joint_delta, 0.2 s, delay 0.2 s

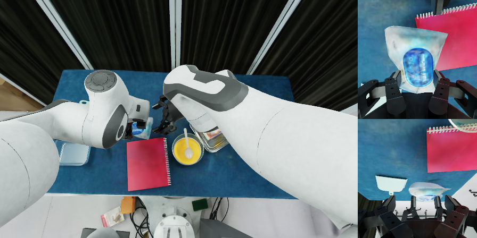R joints 8 13 19 -129 64 138 13, 457 104 176, -9 69 -72, -99 -13 0, 85. L joints 3 -4 -11 -151 -1 148 37, 428 193 140, 2 0 -100, -100 -2 -2, 52. Camera 192 13 832, 38 0 -92, 8 -100 3

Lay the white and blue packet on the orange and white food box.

R500500500500500500500501 L476517473553503453429484
